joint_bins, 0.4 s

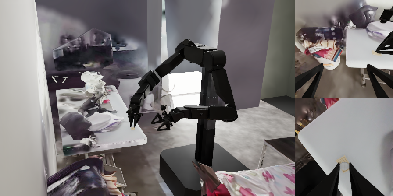R joints -55 -3 74 -48 -52 0 52, 544 122 28, 29 33 -90, 77 -64 1, 21. L joints -2 -30 -21 105 26 25 -24, 438 274 79, 93 1 -38, 1 -100 0, 99. Camera 972 1636 798, -31 -89 -34, -94 33 0

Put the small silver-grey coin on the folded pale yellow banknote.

128 128 128 128 128 128 127 32 128 128 128 128 128 128 128 254
